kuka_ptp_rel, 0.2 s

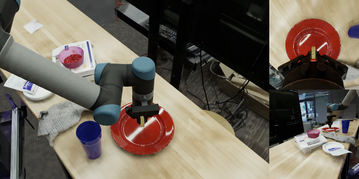R joints -200 -61 99 -128 -90 80, 625 -83 62, 0 0 -100, -98 18 0, 13. Camera 418 -665 924, 19 64 -74, 96 -29 0

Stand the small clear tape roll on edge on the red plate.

PTP_REL {A1 0.01, A2 0.52, A3 0.21, A4 -0.73, A5 0.00, A6 0.00}
GRIP(0.0)
